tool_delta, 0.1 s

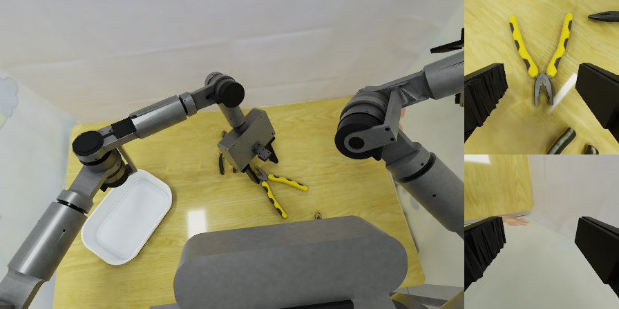R 426 467 375, -5 84 54, -6 -54 84, 72. L 90 753 262, 42 83 -37, -67 0 -75, 72. Camera 824, 0 93 38, 100 0 0

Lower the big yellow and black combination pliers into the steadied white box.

R500500500500500500500 L500500505500500500500
